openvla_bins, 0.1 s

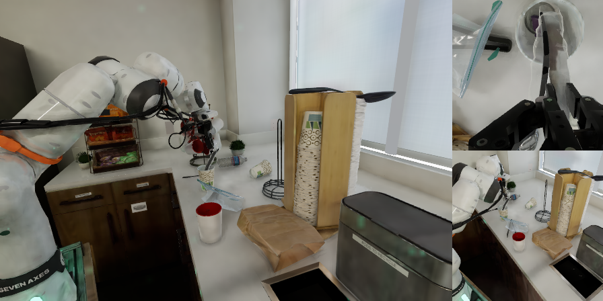R -67 9 1113, 27 93 24, 1 -25 97, 18. Camera 496, -6 -96 -27

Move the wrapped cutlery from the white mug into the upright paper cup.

128 131 129 128 128 128 0
